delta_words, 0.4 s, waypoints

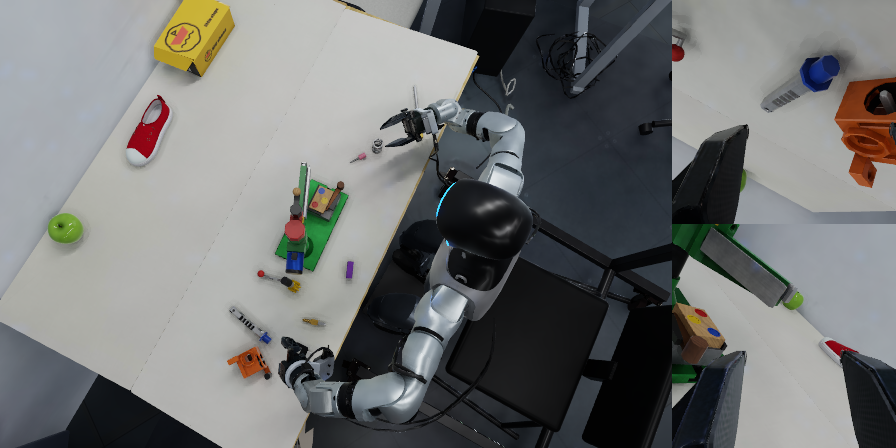R 125 1014 468, -87 -13 -47, -34 -54 77, 40. L -119 1065 -39, -45 79 42, -11 42 -90, 62. Camera 1159, 0 97 24, 100 0 0

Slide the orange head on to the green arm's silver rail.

R right 0 tipaway 0 open 1 L left 9 down 32 near 52 tipnear 18 cw 6 tipleft 17 open 1
